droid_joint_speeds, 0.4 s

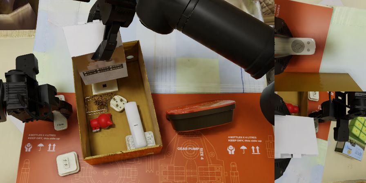R joints -91 -10 81 -67 -31 43 71, 518 128 235, -12 47 -87, 97 23 -1, 80. L joints -75 69 -92 -109 154 33 67, 390 257 37, 1 -5 -100, 20 -98 5, 39. Camera 152 -5 851, 36 3 -93, 2 -100 -3

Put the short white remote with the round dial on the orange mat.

[0.23, 0.00, 0.07, 0.05, 0.07, -0.16, -0.15, 0.63, 0.06, -0.04, -0.03, 0.05, -0.09, -0.02, -0.09, 1.00]
